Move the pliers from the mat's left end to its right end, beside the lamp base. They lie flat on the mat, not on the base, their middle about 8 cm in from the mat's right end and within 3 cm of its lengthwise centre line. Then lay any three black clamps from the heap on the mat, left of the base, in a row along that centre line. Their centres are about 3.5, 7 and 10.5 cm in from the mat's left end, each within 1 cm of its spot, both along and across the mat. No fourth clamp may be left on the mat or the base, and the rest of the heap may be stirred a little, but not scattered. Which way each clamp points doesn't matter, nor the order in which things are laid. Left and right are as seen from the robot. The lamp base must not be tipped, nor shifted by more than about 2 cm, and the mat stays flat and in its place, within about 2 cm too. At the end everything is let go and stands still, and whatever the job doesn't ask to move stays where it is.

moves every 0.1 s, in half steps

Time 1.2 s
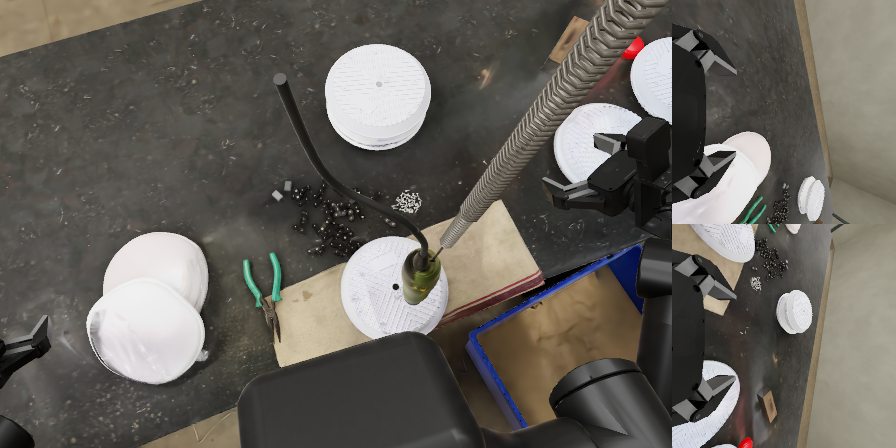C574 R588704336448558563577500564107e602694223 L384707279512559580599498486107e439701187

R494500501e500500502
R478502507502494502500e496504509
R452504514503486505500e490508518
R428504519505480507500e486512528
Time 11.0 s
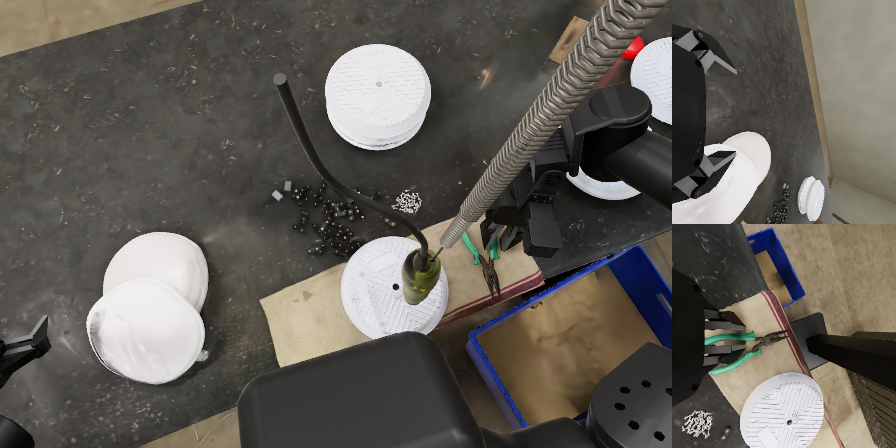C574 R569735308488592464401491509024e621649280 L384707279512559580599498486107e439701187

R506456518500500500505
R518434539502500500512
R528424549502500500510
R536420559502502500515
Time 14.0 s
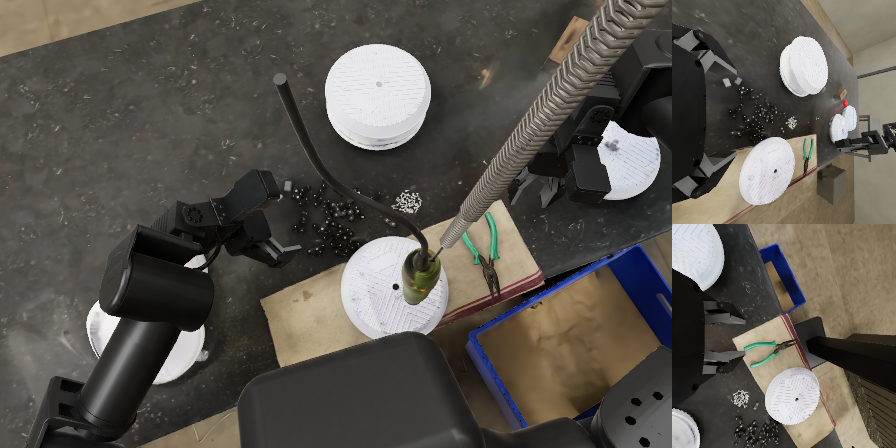C574 R577714321488592463401490509045e621644282 L485719313563572528539502408107e419692224

L540560458490520518500e480480524
L525552460490516516500e484482519
L514544466493512515500e487486514
L507534475495510511500e490490510
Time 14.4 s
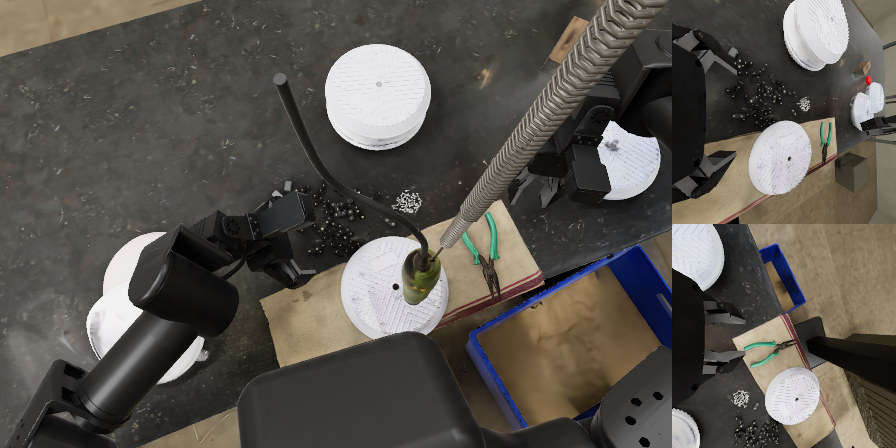C574 R577714321488592463401490509045e621644282 L490728306558580518529500404107e416689227

L503522484497506505500e493494505
L499508496e495496503
L498502500
hold
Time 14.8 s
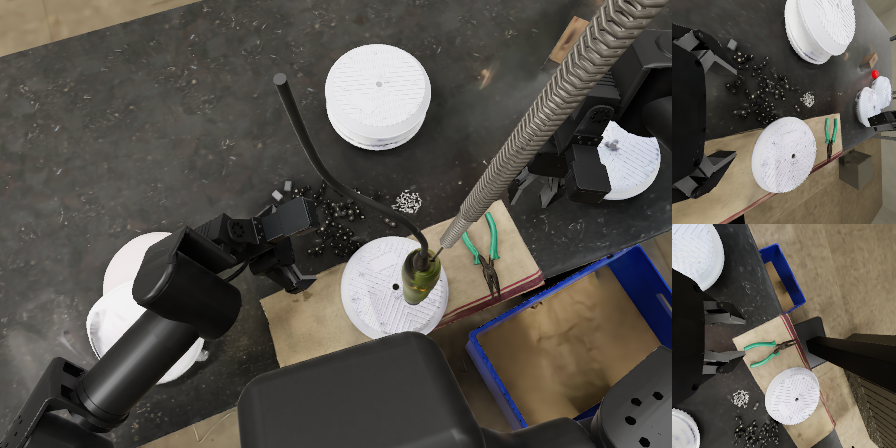C574 R577714321488592463401490509045e621644282 L491730305557581516527500404107e415689228

hold
hold
L500504500500504500478
L502506500500506500478
L500506502500506502462
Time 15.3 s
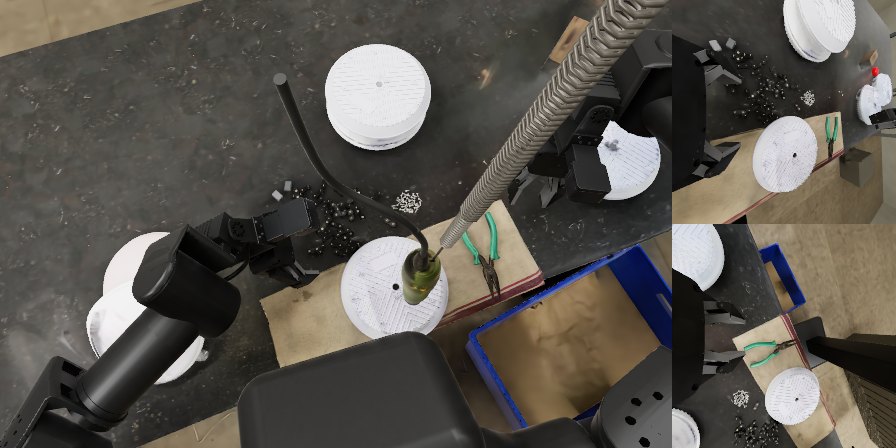C574 R577714321488592463401490509045e621644282 L491731305557581514525500403084e415688228

L502506500500508500474
L502506502500508500463
L502508500500508500474
L502506502500508500463
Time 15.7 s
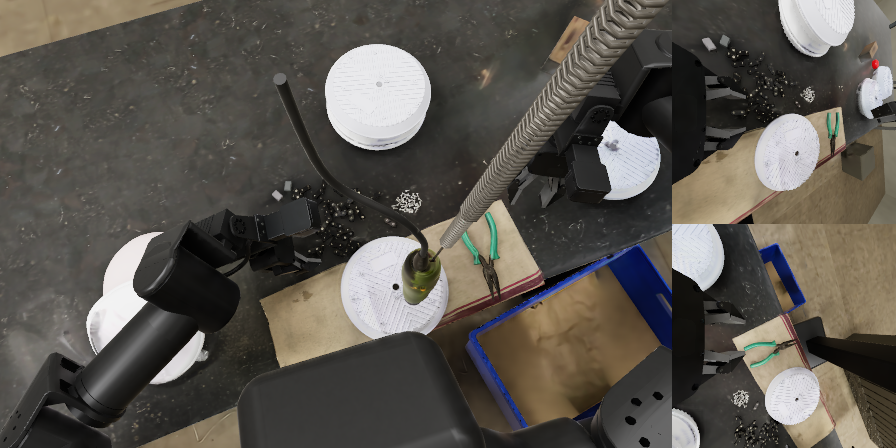C574 R577714321488592463401490509045e621644282 L491732305558581512520500402042e415687229

L502506500500508500474
L500516502500504500484
L500526500
L500522498
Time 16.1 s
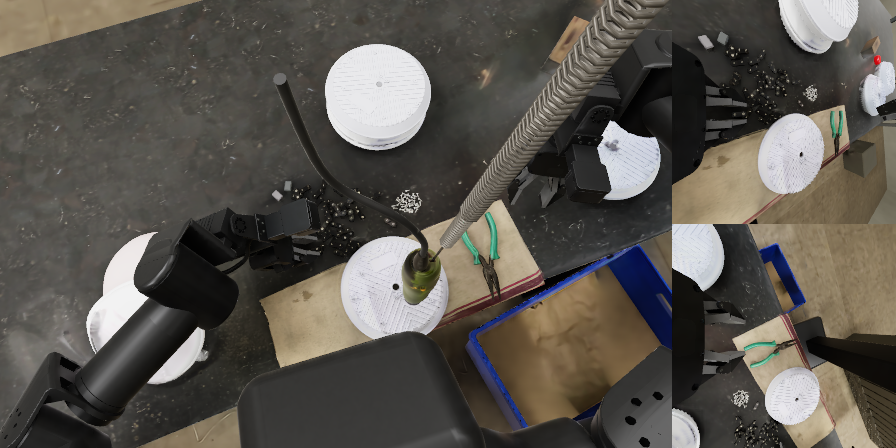C574 R577714321488592463401490509045e621644282 L491735306558581510517500402021e415687230

L505510495498502500478
L504502499500502500478
L502502498500500500488
L500502498500500500493
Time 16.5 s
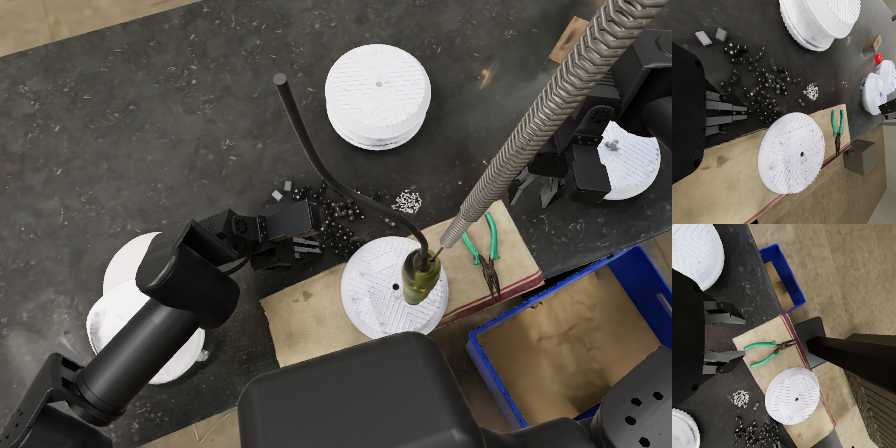C574 R577714321488592463401490509045e621644282 L491736305558581510517500401008e415687230

L500502498500500500493
L502502498500500500493
L500482498
L500462498
L510432472
L516416444
